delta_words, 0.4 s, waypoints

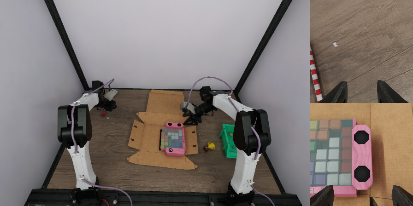R 183 703 522, -62 78 4, 8 2 100, 55. L -258 728 645, 24 83 50, 87 3 -49, 28. Camera 804, 1 73 68, 100 -1 0

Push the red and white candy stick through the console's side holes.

R right 0 tipaway 0 open 1 L left 48 up 8 away 52 tipaway 6 ccw 12 tipright 4 open 7
